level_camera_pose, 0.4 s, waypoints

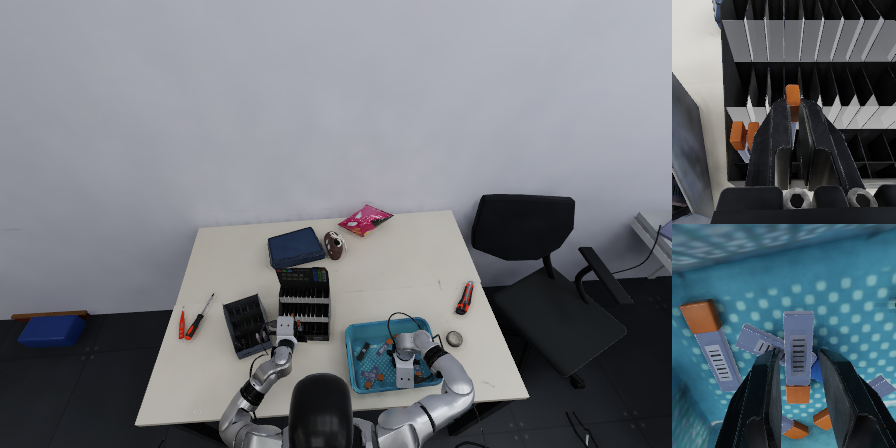R 172 1053 325, 1 100 -2, -100 1 4, 27. L -178 969 446, 2 36 93, 100 0 -2, 5. Camera 1077, -3 75 66, 100 3 0
R543763331501600498400501504027 L456742361502536593600500498005

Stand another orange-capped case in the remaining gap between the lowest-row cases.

R543763332500600499400501504028 L456743361502536593600500497000
